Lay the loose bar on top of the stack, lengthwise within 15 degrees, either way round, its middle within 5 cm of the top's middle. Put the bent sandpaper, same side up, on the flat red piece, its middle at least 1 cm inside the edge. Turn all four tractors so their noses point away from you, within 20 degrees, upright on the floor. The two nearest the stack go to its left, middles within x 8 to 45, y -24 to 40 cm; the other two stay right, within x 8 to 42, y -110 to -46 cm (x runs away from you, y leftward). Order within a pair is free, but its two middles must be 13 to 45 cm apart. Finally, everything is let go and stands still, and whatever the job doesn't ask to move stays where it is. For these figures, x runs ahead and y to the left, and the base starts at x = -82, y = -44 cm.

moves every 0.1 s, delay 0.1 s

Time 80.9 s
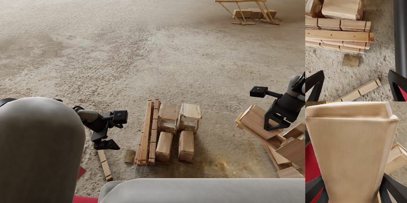C545 R600610327496600500579503561059e617524257 L465626324552585503501502400089e404536255

R509506499502525499490
R513521501502525499490
R515535499501526500490
R516551502502522500490
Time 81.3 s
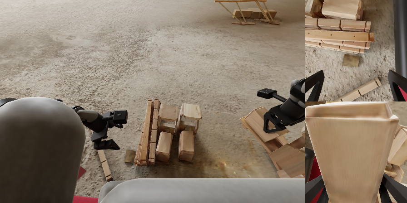C545 R606619327499600503596500529059e617530260 L465626324552585503501502400089e404536255

R513559503501518501490
R507564504501512501490
R502567501501507501490
R498559502e491539510
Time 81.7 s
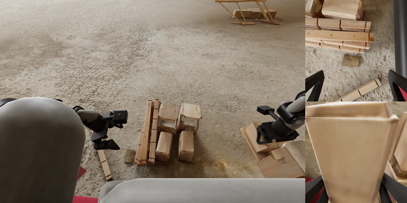C545 R610645327500600505599500511059e615545263 L465626324552585503501502400089e404536255

R498551502e489534510
R498531505
R498517508
R499507507
